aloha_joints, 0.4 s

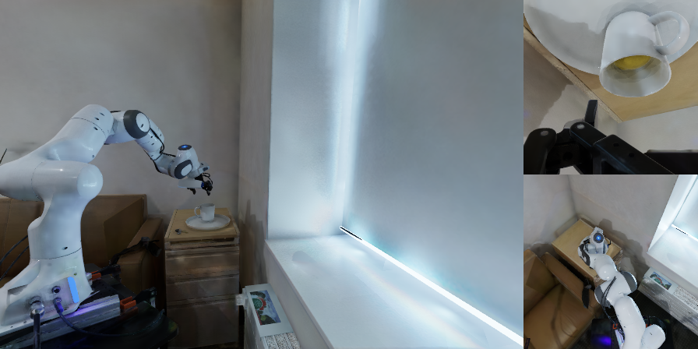R joints 34 48 -13 -84 27 165 -20, 783 330 230, 51 22 -83, -39 92 0, 88. Camera -204 -844 553, 79 59 -13, 60 -80 2
[0.599, 0.834, -0.232, -1.464, 0.464, 2.874, -0.357, 1.00]

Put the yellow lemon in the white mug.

[0.604, 0.809, -0.241, -1.479, 0.463, 2.876, -0.351, 1.00]
